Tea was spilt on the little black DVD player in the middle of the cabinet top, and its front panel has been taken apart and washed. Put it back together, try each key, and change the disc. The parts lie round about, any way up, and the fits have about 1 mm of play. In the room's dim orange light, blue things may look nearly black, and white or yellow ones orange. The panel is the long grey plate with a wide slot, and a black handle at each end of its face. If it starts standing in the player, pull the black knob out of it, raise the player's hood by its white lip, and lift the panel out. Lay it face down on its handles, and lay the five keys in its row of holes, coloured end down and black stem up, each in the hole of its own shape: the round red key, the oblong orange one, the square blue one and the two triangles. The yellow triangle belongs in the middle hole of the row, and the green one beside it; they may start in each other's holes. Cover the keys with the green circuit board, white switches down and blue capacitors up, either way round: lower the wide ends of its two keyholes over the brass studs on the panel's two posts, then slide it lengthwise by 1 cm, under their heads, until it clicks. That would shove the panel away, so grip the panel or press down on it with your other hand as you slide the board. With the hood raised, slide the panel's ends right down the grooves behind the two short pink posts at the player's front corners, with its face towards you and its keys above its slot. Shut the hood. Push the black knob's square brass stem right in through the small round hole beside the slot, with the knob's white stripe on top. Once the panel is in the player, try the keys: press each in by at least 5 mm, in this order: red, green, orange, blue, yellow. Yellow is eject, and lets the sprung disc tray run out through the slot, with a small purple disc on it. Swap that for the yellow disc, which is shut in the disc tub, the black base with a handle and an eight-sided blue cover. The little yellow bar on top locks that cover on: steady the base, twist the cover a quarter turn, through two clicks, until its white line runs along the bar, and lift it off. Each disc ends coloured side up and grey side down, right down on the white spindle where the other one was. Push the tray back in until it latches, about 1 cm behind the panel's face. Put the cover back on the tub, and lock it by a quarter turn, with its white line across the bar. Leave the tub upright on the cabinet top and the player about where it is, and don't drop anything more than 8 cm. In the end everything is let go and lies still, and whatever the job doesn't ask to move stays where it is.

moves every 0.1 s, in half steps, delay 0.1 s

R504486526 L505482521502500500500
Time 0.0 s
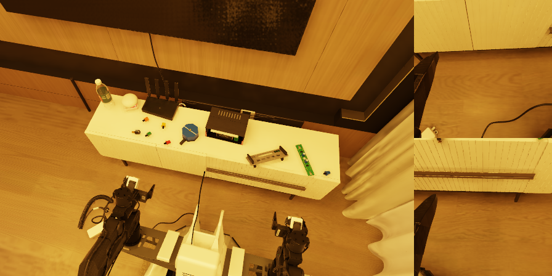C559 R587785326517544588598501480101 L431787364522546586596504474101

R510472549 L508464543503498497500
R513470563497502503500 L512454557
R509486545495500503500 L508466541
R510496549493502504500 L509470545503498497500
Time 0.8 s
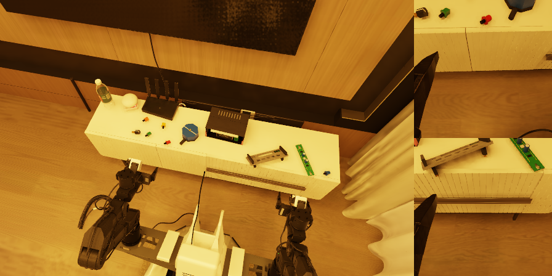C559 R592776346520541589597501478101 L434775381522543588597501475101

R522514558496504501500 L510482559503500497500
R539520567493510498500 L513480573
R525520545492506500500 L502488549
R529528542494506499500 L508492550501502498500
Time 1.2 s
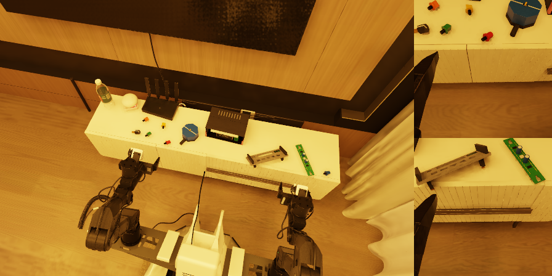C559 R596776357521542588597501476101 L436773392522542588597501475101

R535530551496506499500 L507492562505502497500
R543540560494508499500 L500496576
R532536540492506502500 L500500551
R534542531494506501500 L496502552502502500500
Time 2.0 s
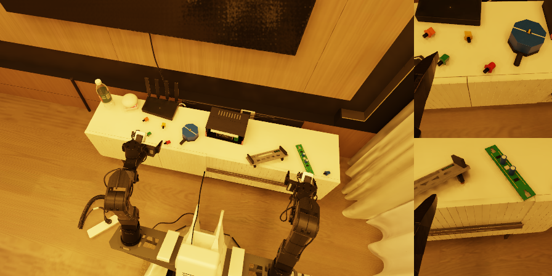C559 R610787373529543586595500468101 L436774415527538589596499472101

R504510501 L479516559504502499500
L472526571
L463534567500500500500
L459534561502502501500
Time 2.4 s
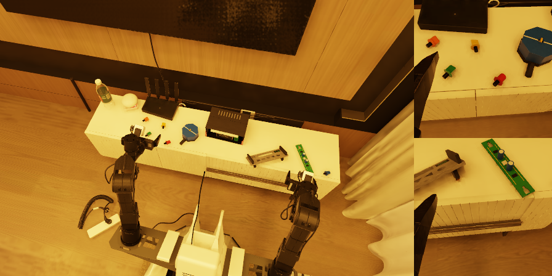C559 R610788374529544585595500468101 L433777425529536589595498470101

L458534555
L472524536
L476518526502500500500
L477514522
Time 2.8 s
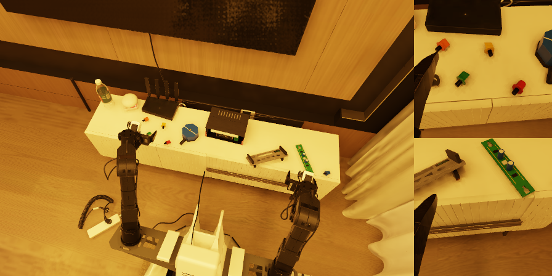C559 R610788374529544585595500468101 L427783433529536589595499469101

L472520521
L478518518
L483512514502502501500
L484508512
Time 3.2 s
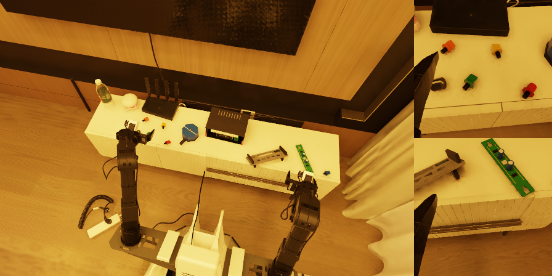C559 R610788374529544585595500468101 L423786437530535589595499468101

L486508512
L488506511
L488506511
L486506512
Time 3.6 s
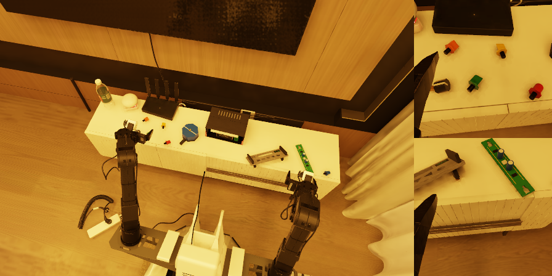C559 R610789374529544585595500467101 L421788438531535589595500468101

L491504506
L495500503
hold
hold
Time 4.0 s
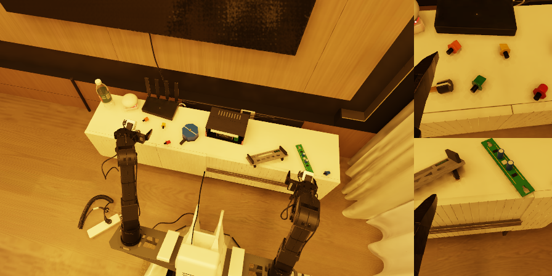C559 R610789374529544585595500467101 L420788439530534589595500468101

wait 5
R498516527490490500460
R496534552480480501460
R497526546485482499460
R497530546484482502460
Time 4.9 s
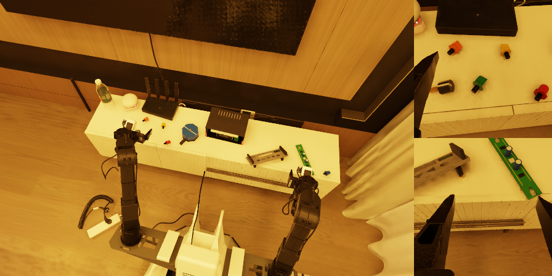C559 R610791379524550584597498474063 L420788439530534589595500468101

R493538555478478501467
R497526546484484500482
R495530547484482502495
R492540553478476503500
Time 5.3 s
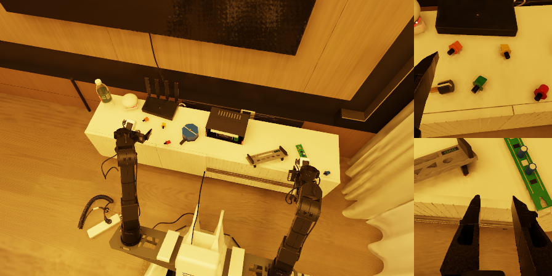C559 R610796387515559579599495486025 L420788439530534589595500468101

R495530547486482501500
R495532548486482501500
R490542554480476503500
R495530547486482503500
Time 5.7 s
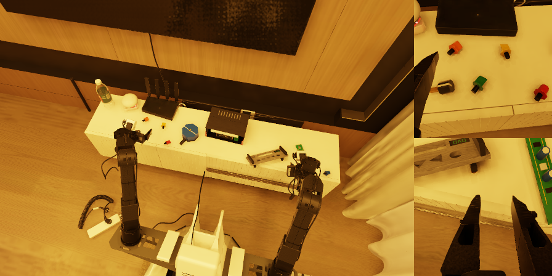C559 R609802396504568573600494500024 L420788439530534589595500468101

R494530545486482503500
R491536541483480504500
R495532547486480503500
R494524528492488502500
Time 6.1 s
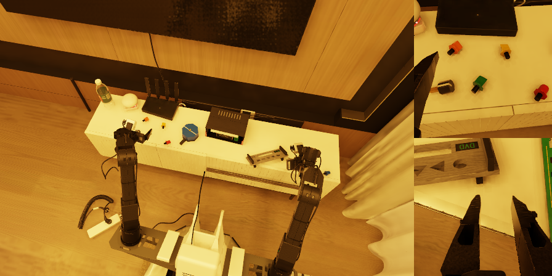C559 R609806405495575566599496513024 L420788439530534589595500468101

R495524522493490504500
R493520520491488504500
R493518524492490502500
R494516520494492501500
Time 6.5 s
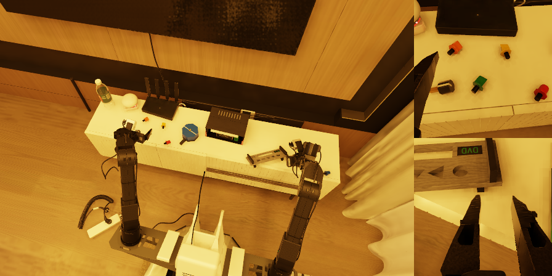C559 R609810409490578561598498519024 L420788439530534589595500468101

R494516516494492501500
R493514514495492503500
R491514514497492503500
R493514514496492501500
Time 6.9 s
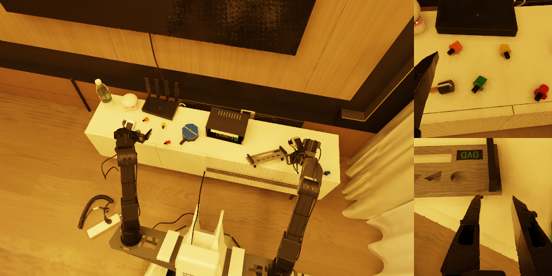C559 R609811412487580558597499523024 L420788439530534589595500468101

R492512510496494501500
R493508506
R492504502
R494502501
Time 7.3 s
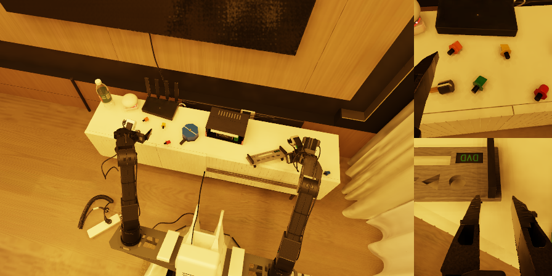C559 R609813414486581556597500525024 L420788439530534589595500468101

R494502501
R494502501
R494502501
hold
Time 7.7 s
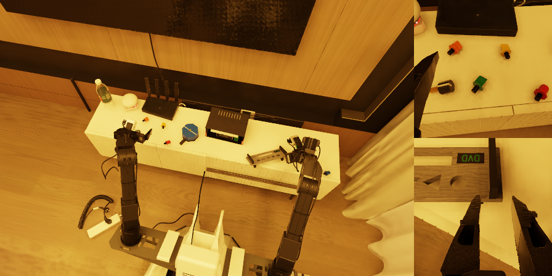C559 R608813414485581556597500526024 L420788439530534589595500468101

hold
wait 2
R498514509
R496524517500498502500
R496528517
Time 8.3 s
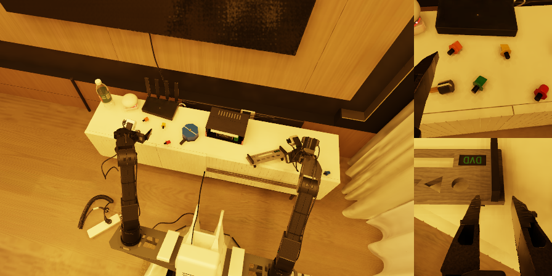C559 R607814415484581556596500527024 L420788439530534589595500468101

R497524513
R497520511
R497516511
R498516511
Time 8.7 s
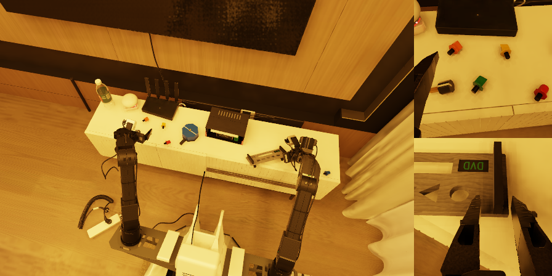C559 R606818417483581556596501528024 L420788439530534589595500468101

R498514511
R500514510
R500512508
R501510506
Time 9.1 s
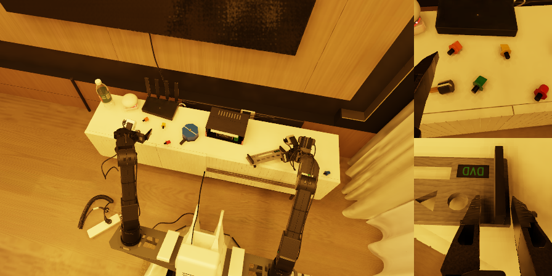C559 R606820419483581556596501529024 L420788439530534589595500468101

R500506502502502500475
R502502501502502500475
R502500500500502498488
R501500498498502499492
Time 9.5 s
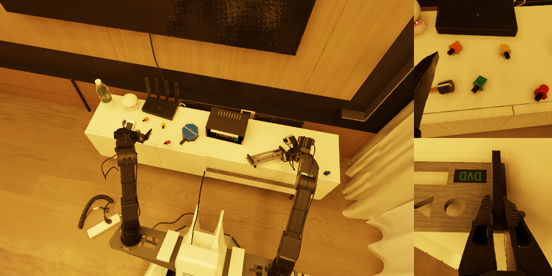C559 R606821420483580557596500528008 L420788439530534589595500468101

R502500500500500500492
R501500498500500500492
R502500500
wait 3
R502470500 L532498494502510501460
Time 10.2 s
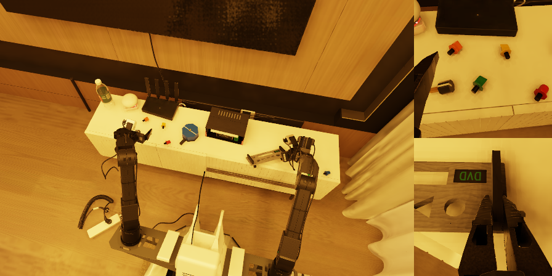C559 R606821420483580557596500528008 L420788439530534589595500468101

R502440500 L561496487505520503460
R502448500 L549496488502516501460
R493442504502504510492 L549498488502514501460
R480446493497510521492 L559498488505518505468
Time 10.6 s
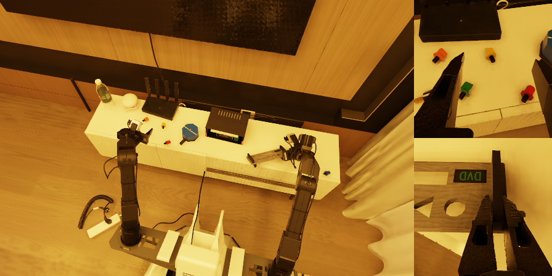C559 R605816419482582555596503527008 L427787438537532587592502460048

R468456485492512527492 L574498482507522504484
R463464484492512529492 L574494482507522502500
R461476485491512529492 L574496482507522502500
R463484482489512529492 L572496485507522502500
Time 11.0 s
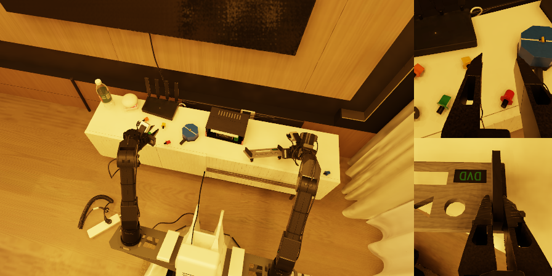C559 R600809416472581552596522517008 L440787436548530582585507448025

R460488481487512530492 L572498485509522502500
R462490480487512530492 L574496484509522502500
R460490481484512528492 L574496484509522502500
R460492481484512528492 L574498484509522502500
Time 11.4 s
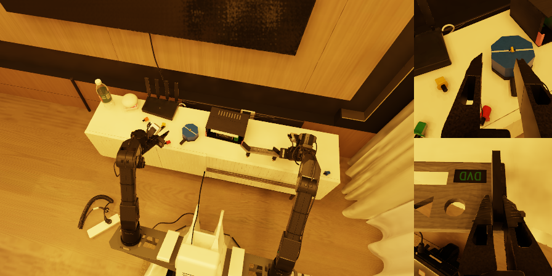C559 R594808412461579547591542505008 L454785433559526576576513436025

R460494481484510528492 L572498485511520502500
R462496480482510527492 L575496486511520502500
R462496480480512527492 L575494486511522502500
R460496481478510528492 L575494486512522499500
